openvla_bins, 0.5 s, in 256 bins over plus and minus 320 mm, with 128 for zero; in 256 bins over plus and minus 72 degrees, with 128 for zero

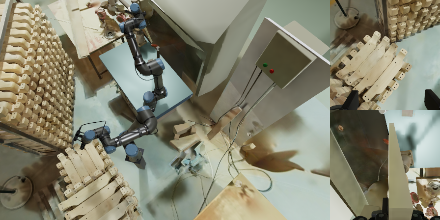R -228 -865 1923, 5 -14 99, -90 43 10, 20. L -689 270 1723, -48 27 83, 25 -87 42, 88. Camera 2233, 0 -40 -92

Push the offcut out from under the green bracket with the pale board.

126 125 158 127 131 136 0 128 128 128 128 128 128 255
